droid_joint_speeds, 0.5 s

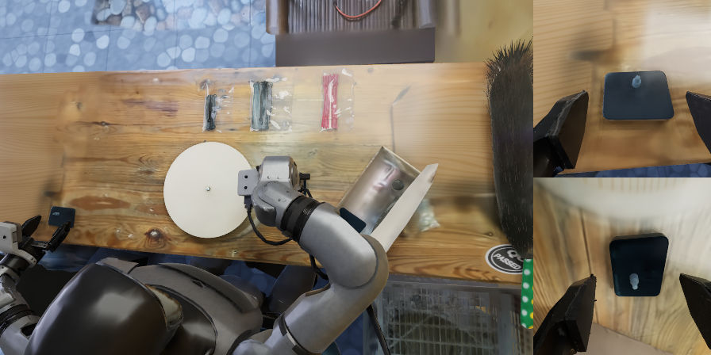R joints -106 -41 91 -16 37 56 55, 252 -49 30, -1 -1 -100, 93 38 -2, 69. L joints 62 28 66 10 -43 8 -62, -31 438 30, 74 20 -64, 26 -97 1, 79. Camera 221 -146 708, 5 22 -97, 39 -90 -19

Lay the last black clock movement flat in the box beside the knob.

[0.08, 0.04, 0.03, 0.04, -0.03, -0.02, -0.07, 0.17, -0.09, 0.01, -0.07, 0.01, 0.05, 0.00, 0.09, 0.05]
